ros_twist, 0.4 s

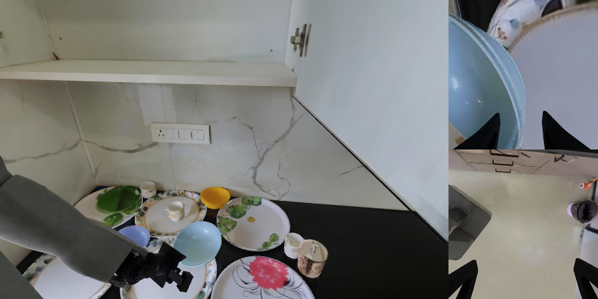R 347 -240 487, 27 -1 -96, 62 -77 18, 90. L 328 505 54, 68 9 -73, -72 -12 -69, 39. Base. Head 45 28. Camera 94 77 715, 63 62 -46, 70 -71 0

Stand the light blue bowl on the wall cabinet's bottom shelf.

right_twist: {linear: {x: 0.000, y: 0.000, z: 0.000}, angular: {x: 0.00, y: 0.00, z: 0.00}}
right_gripper: {position: 0.089}
left_twist: {linear: {x: 0.011, y: 0.009, z: -0.007}, angular: {x: 0.01, y: 0.00, z: 0.01}}
left_gripper: {position: 0.000}
cmd_vel: {linear: {x: 0.000, y: 0.000}, angular: {z: 0.000}}
head: {pan: 0.00, tilt: 0.00}
